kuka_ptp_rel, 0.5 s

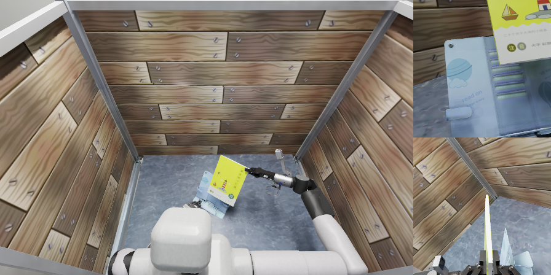R joints -54 90 45 -95 100 26 55, 432 -255 329, 40 90 -18, 69 -43 -58, 7. L joints 20 18 30 -101 0 -3 -3, 380 -3 30, 79 -57 -22, -59 -80 -7, 4. Camera -86 -48 1173, 66 0 -75, 1 -100 0

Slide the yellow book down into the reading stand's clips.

R: PTP_REL {A1 -3.45, A2 6.57, A3 -1.88, A4 3.07, A5 4.33, A6 -5.76, A7 -0.22}
R: GRIP(0.0)
L: GRIP(0.0)
